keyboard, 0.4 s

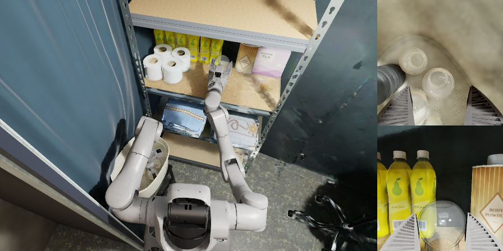R 189 831 990, 24 4 97, 97 0 -24, 93. L -241 1428 604, 1 100 -5, 46 -4 -89, 113. Camera 1538, 1 83 56, 100 -1 0

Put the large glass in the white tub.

R> x5 L> d19 r95 w35 k3 q1 j2
